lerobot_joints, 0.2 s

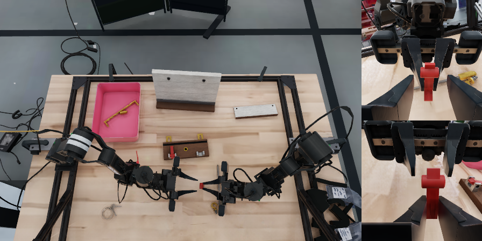R joints 32 118 28 72 40 -1, -117 -67 61, 15 96 -24, 97 -10 22, 10. L joints -18 127 44 76 -13 10, -118 -31 83, -8 -99 -12, -97 10 -21, 32. Camera -305 10 1041, 41 0 -91, 0 -100 -1
{"right_j1.pos": 32.1, "right_j2.pos": 118.4, "right_j3.pos": 27.7, "right_j4.pos": 72.3, "right_j5.pos": 39.9, "right_j6.pos": -1.2, "right_grip.pos": 13, "left_j1.pos": -17.6, "left_j2.pos": 126.7, "left_j3.pos": 43.7, "left_j4.pos": 75.9, "left_j5.pos": -13.5, "left_j6.pos": 10.3, "left_grip.pos": 40}

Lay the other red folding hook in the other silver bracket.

{"right_j1.pos": 32.1, "right_j2.pos": 118.4, "right_j3.pos": 27.7, "right_j4.pos": 72.3, "right_j5.pos": 39.9, "right_j6.pos": -1.2, "right_grip.pos": 0, "left_j1.pos": -17.8, "left_j2.pos": 126.1, "left_j3.pos": 42.2, "left_j4.pos": 76.9, "left_j5.pos": -13.6, "left_j6.pos": 10.3, "left_grip.pos": 40}
